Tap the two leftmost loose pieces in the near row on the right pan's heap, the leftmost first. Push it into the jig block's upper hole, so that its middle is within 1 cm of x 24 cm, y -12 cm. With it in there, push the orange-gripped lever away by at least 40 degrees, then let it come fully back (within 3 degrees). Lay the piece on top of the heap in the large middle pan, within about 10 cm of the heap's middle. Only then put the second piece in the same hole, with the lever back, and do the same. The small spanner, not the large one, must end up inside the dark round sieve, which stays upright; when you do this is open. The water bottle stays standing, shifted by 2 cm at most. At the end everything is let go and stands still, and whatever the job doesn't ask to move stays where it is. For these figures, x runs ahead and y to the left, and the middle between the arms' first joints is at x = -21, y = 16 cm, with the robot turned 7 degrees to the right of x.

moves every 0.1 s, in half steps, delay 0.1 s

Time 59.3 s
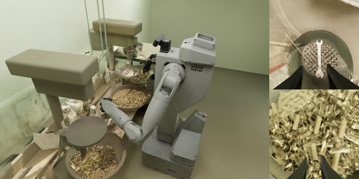C534 R524737697453588503508500600022e655678674 L435768557499589546597513478038e508727451

R496512499
R490518500
R489514502
R487506504
R487506504
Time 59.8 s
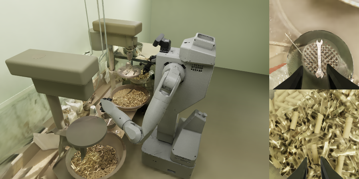C534 R523741697454589504508500600022e654679675 L435768557499589546597513478038e508727451

R490510500
R494512501
R494512501
R496508501
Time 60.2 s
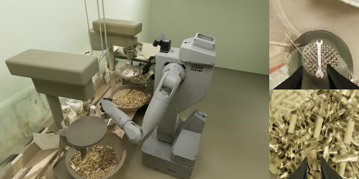C534 R522743697453588504508500600022e653678676 L435768557499589546597513478038e508727451

R500506500
R502506500
R502506500498500500492
R502506500498500500492
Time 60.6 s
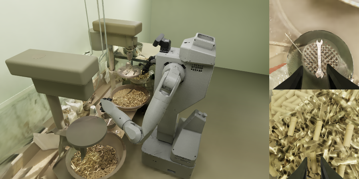C534 R521743697453588504508500600020e652678677 L435768557499589546597513478038e508727451

R504506503500500498488
R504506503502500498491
R503504505502500498493
R503504505502500498495
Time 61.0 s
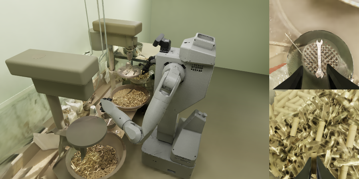C534 R520743696452588502508502600009e652678677 L435768557499589546597513478038e508727451

R503504505502500498495
R503504505
R504504503
R504504503
R504504503
R504504503
R504504503
R504504503
R504504503
R503504505
R504504503
R504504503
R503504505
R504504503
R506498501500510500493
R508494501500518500493
R509494495498528500493
R508494489496532501493e509524483
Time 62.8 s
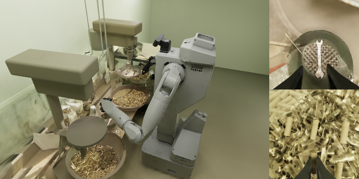C534 R522743698454588510517498599009e653681675 L435768557499589546597513478038e508727451

R502496486496522501493e505502497
R500502486496512501493
R498500487496504501514
R496500487496498501513e499488506
